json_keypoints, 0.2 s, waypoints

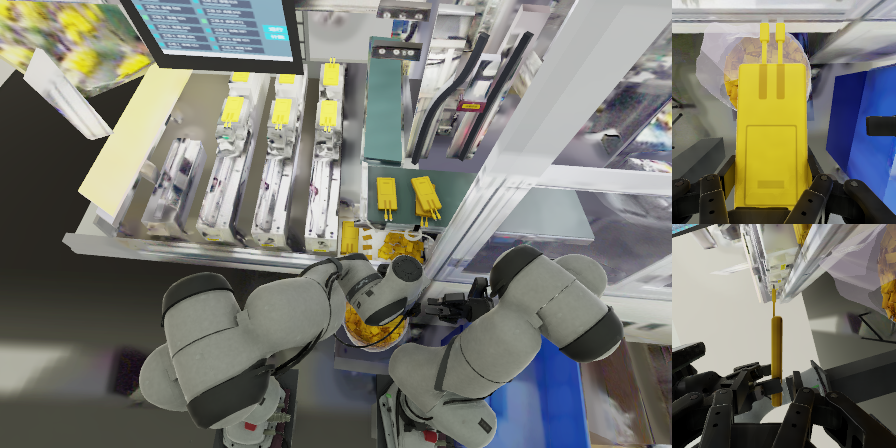R 261 -289 177, 7 99 -10, -26 -8 -96, 48. L 227 -172 173, 0 -7 -100, -6 -100 7, 69. Camera -86 3 1206, 52 2 -85, 6 -100 2
{"right": {"points": [252.4, -407.9, 189.4, 269.5, -286.0, 209.9, 252.0, -291.6, 144.2]}, "left": {"points": [227.3, -163.2, 292.9, 224.5, -216.3, 176.5, 229.9, -127.6, 170.0]}}

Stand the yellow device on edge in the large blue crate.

{"right": {"points": [252.4, -407.9, 189.4, 269.5, -286.0, 210.1, 251.9, -291.6, 144.2]}, "left": {"points": [225.3, -179.0, 299.3, 222.3, -216.1, 182.7, 225.6, -167.6, 177.4]}}
